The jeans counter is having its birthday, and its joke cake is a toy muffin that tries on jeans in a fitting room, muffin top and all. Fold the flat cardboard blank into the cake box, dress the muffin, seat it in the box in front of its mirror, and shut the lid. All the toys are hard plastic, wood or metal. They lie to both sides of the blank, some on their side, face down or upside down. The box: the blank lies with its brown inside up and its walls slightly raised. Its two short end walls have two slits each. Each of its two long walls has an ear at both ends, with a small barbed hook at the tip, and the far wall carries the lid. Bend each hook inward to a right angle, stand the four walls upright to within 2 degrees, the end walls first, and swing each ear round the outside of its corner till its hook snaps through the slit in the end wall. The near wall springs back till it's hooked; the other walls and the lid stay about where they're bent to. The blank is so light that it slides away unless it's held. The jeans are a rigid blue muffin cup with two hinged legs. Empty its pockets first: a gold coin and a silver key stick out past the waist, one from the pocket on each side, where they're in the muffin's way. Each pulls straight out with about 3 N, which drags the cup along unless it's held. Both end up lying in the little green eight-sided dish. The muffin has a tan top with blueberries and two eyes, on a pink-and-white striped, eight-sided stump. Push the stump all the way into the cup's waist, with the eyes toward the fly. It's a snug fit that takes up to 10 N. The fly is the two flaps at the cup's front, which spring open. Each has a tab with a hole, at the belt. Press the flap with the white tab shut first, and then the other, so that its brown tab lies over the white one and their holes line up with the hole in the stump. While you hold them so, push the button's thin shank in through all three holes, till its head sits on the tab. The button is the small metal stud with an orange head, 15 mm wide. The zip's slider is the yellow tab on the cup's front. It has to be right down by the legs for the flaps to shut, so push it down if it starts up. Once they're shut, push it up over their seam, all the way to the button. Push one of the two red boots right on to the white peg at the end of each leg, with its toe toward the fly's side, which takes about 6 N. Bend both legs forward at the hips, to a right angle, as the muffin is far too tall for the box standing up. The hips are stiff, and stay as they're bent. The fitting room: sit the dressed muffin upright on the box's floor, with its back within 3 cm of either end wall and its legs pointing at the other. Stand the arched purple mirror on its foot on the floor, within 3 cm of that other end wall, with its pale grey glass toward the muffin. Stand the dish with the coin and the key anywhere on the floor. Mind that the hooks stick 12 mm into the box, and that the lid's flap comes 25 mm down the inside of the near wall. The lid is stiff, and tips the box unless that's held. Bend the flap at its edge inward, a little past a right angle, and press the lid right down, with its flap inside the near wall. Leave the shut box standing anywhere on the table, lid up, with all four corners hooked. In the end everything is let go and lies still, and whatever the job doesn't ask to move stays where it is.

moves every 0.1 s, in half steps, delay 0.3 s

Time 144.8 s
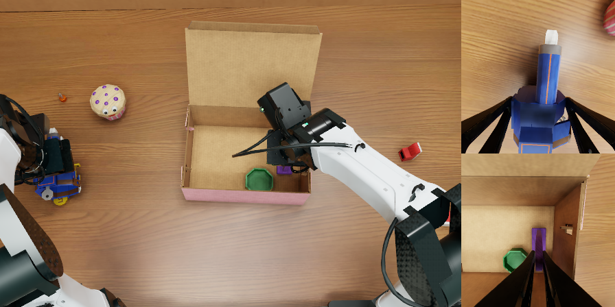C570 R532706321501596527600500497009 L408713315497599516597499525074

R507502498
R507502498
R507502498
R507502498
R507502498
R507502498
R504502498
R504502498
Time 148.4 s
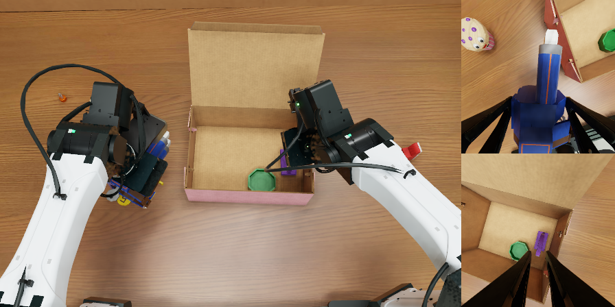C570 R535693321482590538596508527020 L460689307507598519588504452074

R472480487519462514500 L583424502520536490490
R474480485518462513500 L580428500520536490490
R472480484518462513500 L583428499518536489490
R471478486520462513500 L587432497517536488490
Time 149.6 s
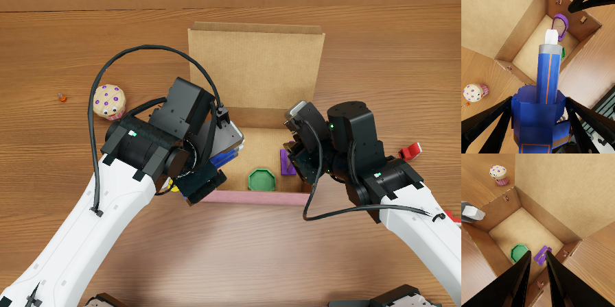C570 R531688319452571552572498570020 L489676304519595524559509420074

R468476473539452504500 L507480500505502494490
R469478472539454504500 L504486498
R469478475540454503500 L501488498
R470480473540456503500 L498490499
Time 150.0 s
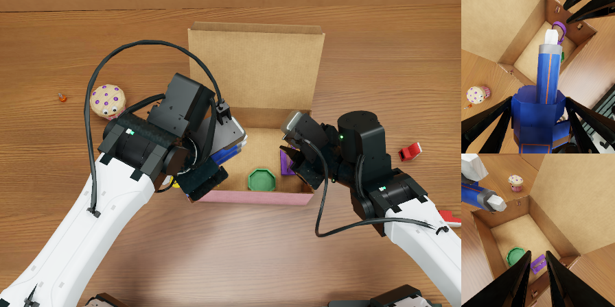C570 R529686318442560554557483580020 L490673305521594526558509419074

R471480471542456501500 L498492499
R470480470542456501500 L500496500
R471480471543456499500
R473480470543458499500
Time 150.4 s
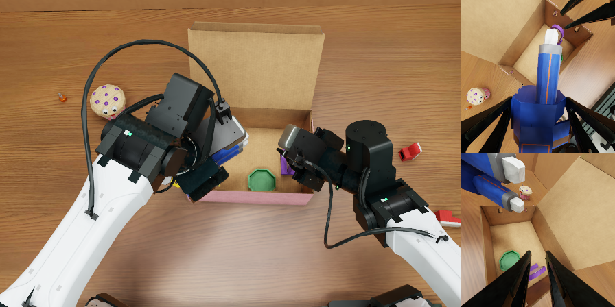C570 R526684317433549555542464583020 L490672305523594526558509419074

R473482470543460499500
R474484468541460498500
R474488468542460497500
R475492469542462497500
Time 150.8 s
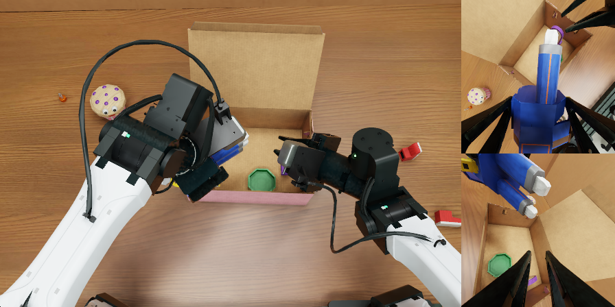C570 R524681316425537554528443577020 L490671305523594527558509419074

R475496469541462495500
R475498469541464495500
R475496469542464494500
R478498469542464494500
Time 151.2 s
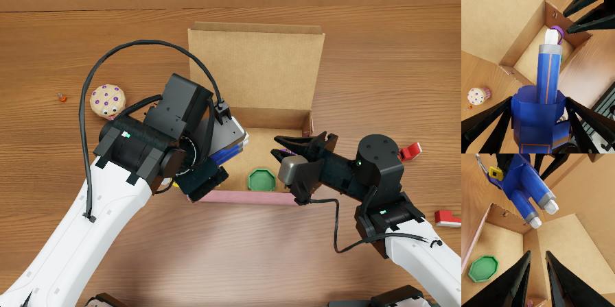C570 R522678314418525551516425564020 L490671305523594527558509419074

R478498469544466495500
R478498469544466495500
R479500467542466494500
R481498468542468494500
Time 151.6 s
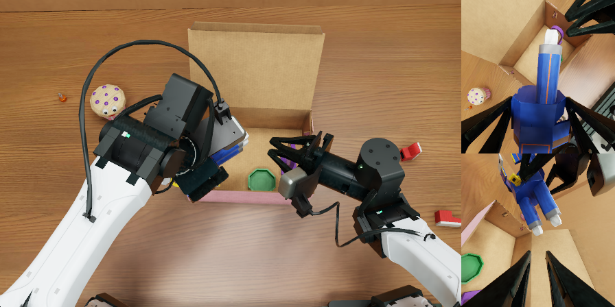C570 R520675313413516546507410544020 L490671305523594527558509419074

R481498468545468493500
R481500468545468493500
R481502468545470493500
R481500468545470493500
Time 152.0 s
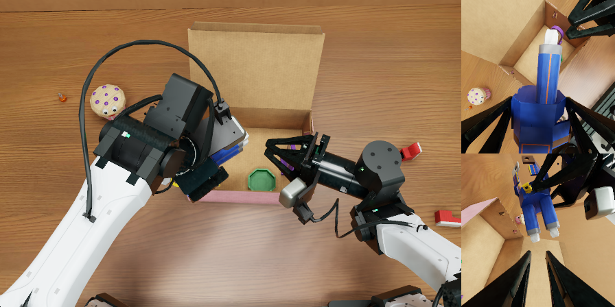C570 R518673312408508539500402520020 L490671305523594527558509419074

R483500470546470495500
R486502472531476495500
R490504477515480496500
R493500482506486499500
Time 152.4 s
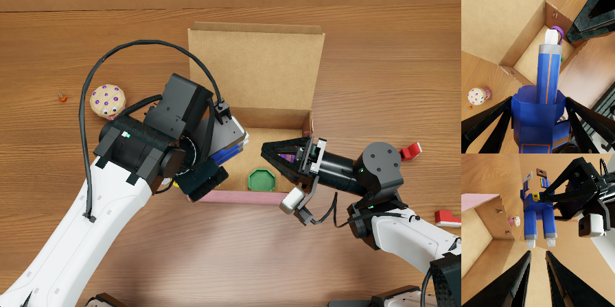C570 R516672310405501531496400494020 L490671305523593527558509419074

R494500485503488500500
R494502488500488500500
R494502488500490500500
R494500491500492500500
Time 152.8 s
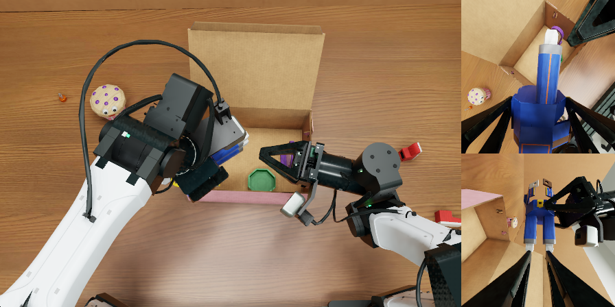C570 R516672308404500526495401484020 L490671305523593527558509419074

R496496495502494501500
R497496498
hold
R499496502
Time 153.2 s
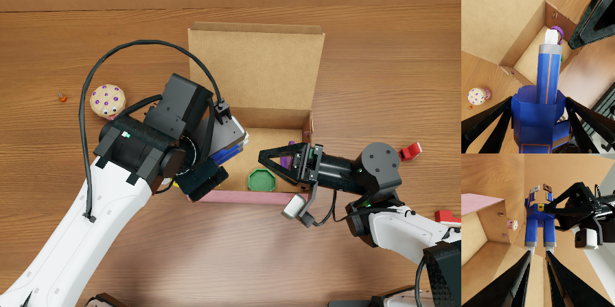C570 R515673307403500523496401484020 L490671305523593527558509419074

R499496504
R499496504
R500496503
hold
